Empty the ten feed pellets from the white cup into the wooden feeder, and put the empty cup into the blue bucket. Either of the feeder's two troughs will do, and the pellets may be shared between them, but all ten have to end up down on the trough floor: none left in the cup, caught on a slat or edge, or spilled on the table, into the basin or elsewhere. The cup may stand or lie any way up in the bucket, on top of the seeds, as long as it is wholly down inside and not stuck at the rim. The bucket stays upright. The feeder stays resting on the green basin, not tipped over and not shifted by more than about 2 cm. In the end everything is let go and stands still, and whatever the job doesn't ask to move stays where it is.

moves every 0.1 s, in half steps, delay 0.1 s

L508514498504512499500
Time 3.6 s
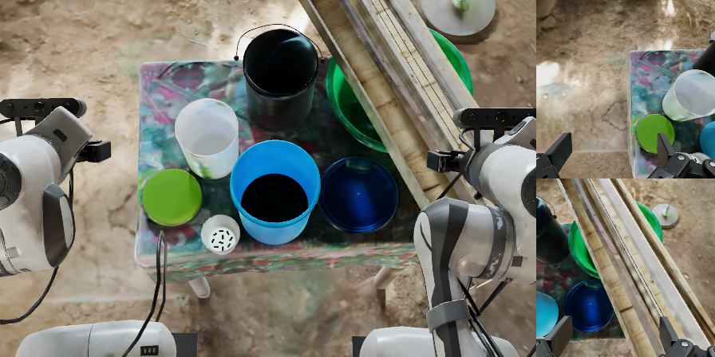C571 R587776351499588548600501499088e569731201 L418775356500587549600499501088e435730205

L513528495508522500500
L527554492516544498500
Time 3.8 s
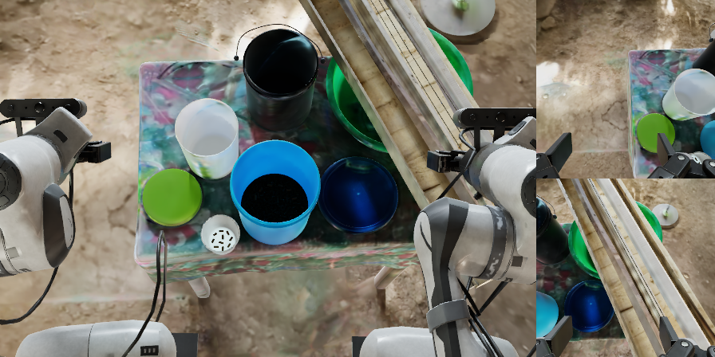C571 R587776351499588548600501499088e569731201 L418777356501587549600500498088e434731205

L542572486521560495500
L556584483527572492500
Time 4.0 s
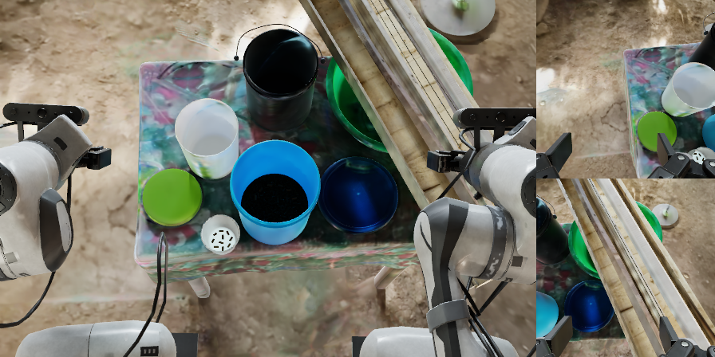C571 R587776351499588548600501499088e569731201 L419782356507586551599500486088e431733203

L565586479528578489500
L565584481525582486500
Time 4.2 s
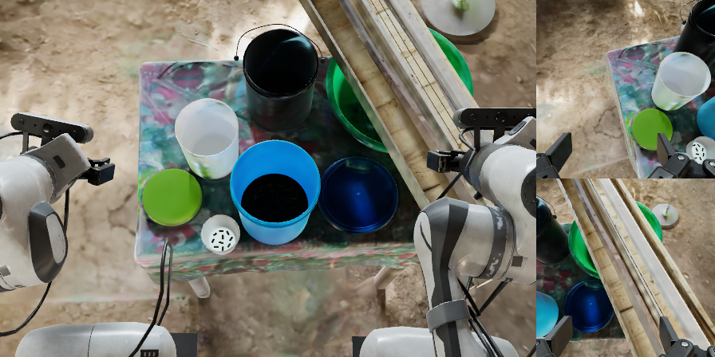C571 R587776351499588548600501499088e569731201 L421787355516584552596499472088e426736201

L552554486524558490500
L551552490524556490500e230762503
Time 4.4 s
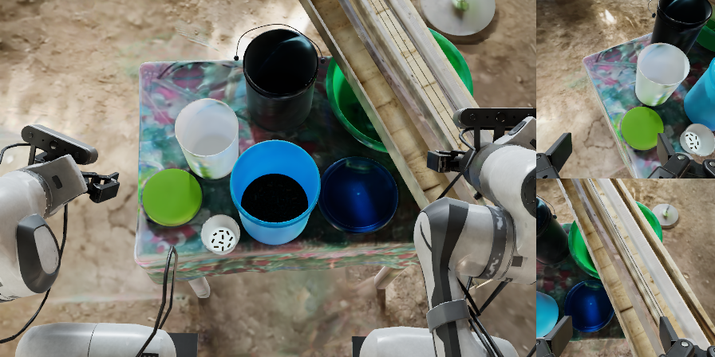C571 R587776351499588548600501499088e569731201 L425796352532580551587497451088e416742199

L555556489526560488500e250776513
L571570486528572479500e285758521
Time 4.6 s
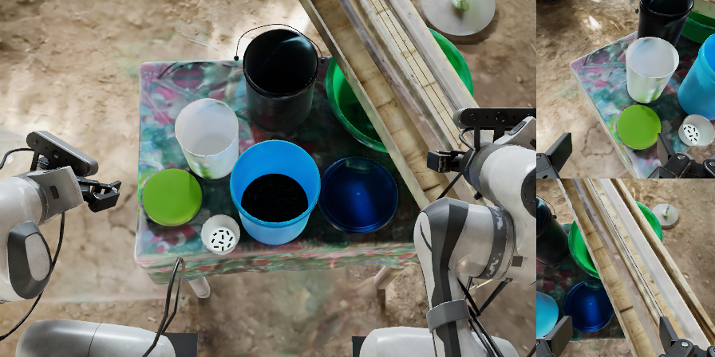C571 R587776351499588548600501499088e569731201 L425799352534579551583499445088e408748199

L586584480526584471500e326716536
L591592477525592467500e362660552
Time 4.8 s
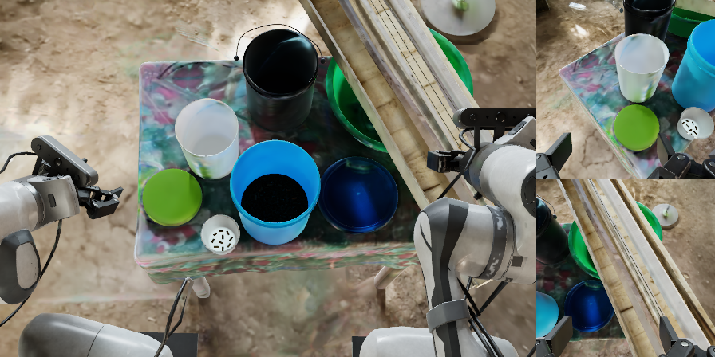C571 R587776351499588548600501499088e569731201 L429806351547574547571499430088e391763200

L582590475521592468500
L559586480518584473500
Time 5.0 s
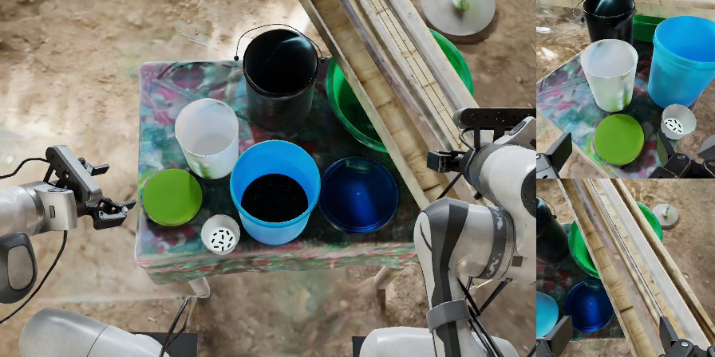C571 R587776351499588548600501499088e569731201 L437813348565566538552498415088e383773203

L547594483513580478500e389526608
L548602485512578479500e383514632
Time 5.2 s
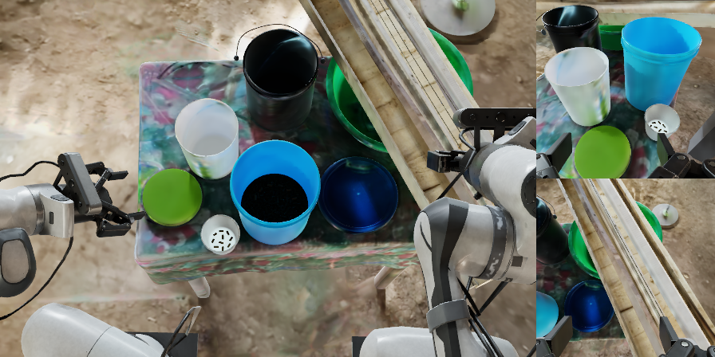C571 R587776351499588548600501499088e569731201 L440818347574561530539498408088e377777207

L561622482507576476500
L575638477502572475500
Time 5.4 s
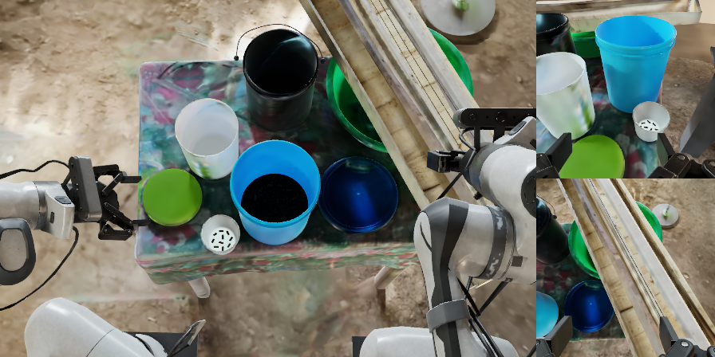C571 R587776351499588548600501499088e569731201 L446827345583554514516500401088e368779218

L575632477499560478500e408518663
L569622478500548482500e428516650
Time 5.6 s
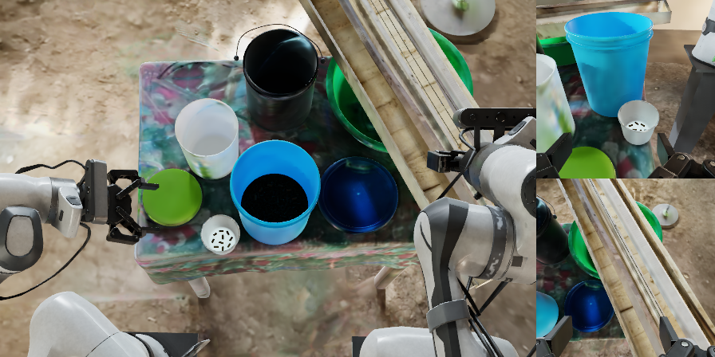C571 R587776351499588548600501499088e569731201 L451834343587549503504500400088e362781226

L550598484499534488500
L535576490501522494500
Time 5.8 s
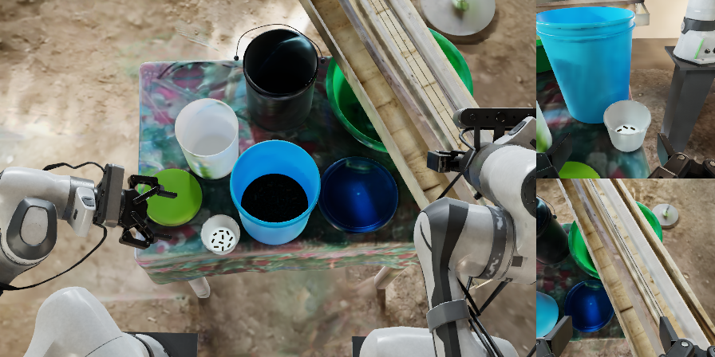C571 R587776351499588548600501499088e569731201 L458844340590543490489499401088e356784238

L516548496501512498500
L504528501502506500500e491488533
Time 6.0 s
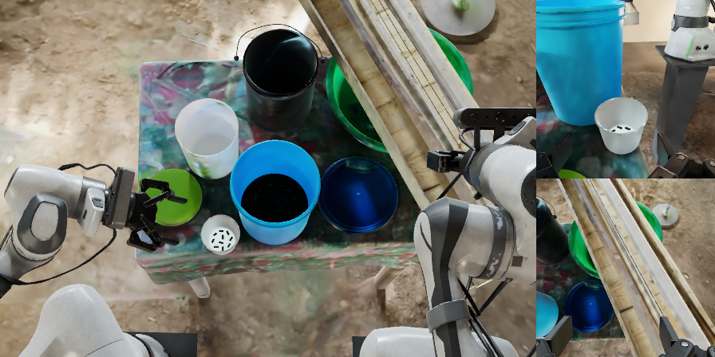C571 R587776351499588548600501499088e569731201 L460848340590541486485499401088e354784243

L497516503e494484520
L495512505
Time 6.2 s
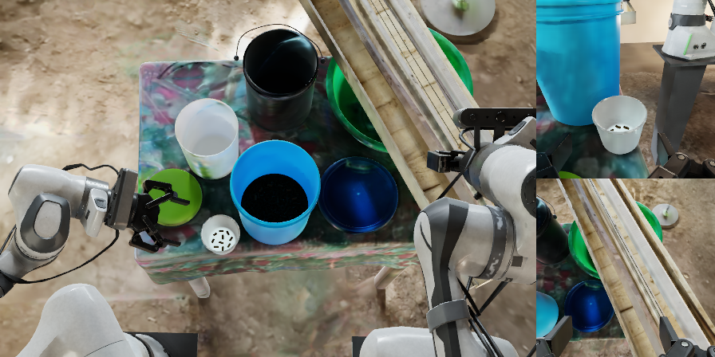C571 R587776351499588548600501499088e569731201 L460849340590541486484500401088e354785244

L497510503
L499508502
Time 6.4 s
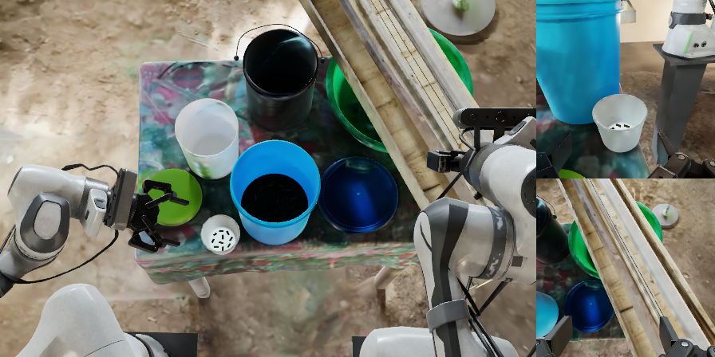C571 R587776351499588548600501499088e569731201 L460850340590542486484500401088e354784244

L500506502
L502504501
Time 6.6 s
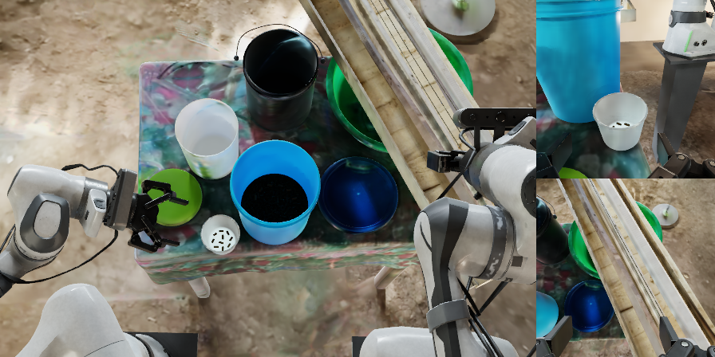C571 R587776351499588548600501499088e569731201 L460850340590542486484500401088e354784245

hold
hold
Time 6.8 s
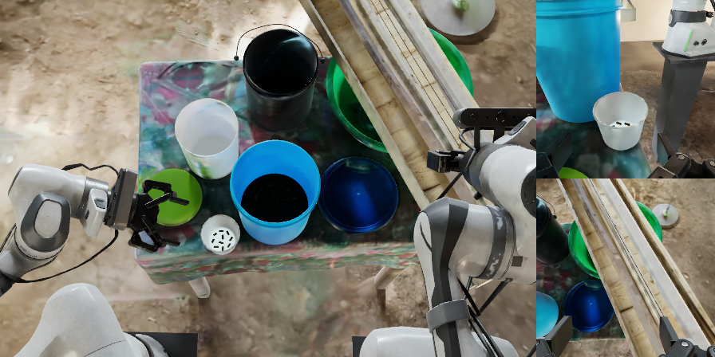C571 R587776351499588548600501499088e569731201 L460850340590542485484500401088e354783246

hold
hold
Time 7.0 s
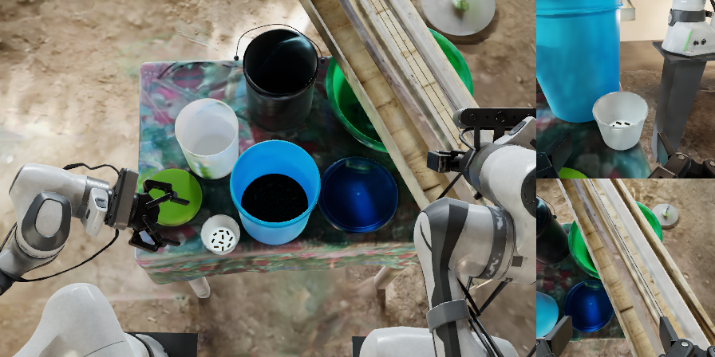C571 R587776351499588548600501499088e569731201 L460851340589542485483500401088e353782246

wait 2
L510506498
L521514495
L539528491
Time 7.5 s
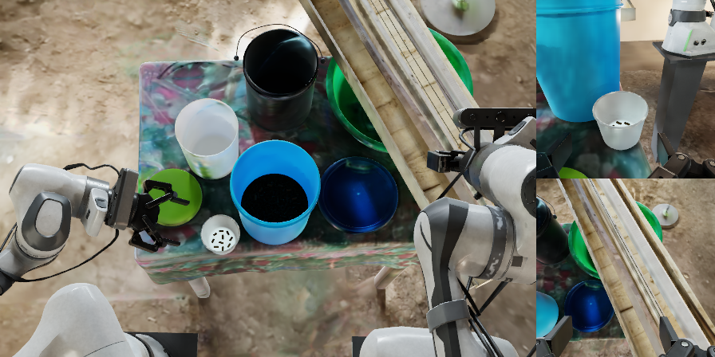C571 R587776351499588548600501499088e569731201 L460851340590542485484500401088e353782247

L557538487e491498543
L566544485e488498554
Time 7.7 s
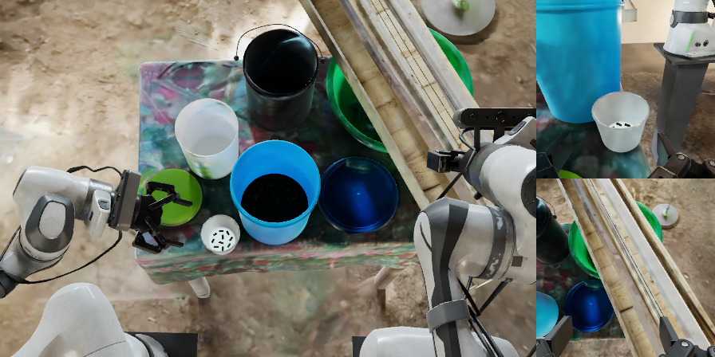C571 R587776351499588548600501499088e569731201 L462852340590540486485499401088e353783248

L572548481503504505500
L565542481504504507500
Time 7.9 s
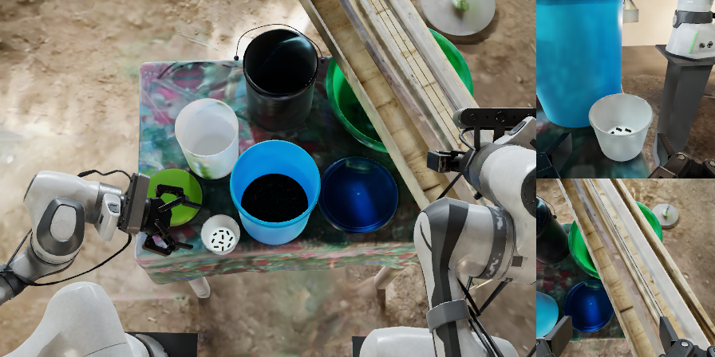C571 R587776351499588548600501499088e569731201 L469856339591539486485499401088e352783253

L558536483504502507500
L548526485501502506500
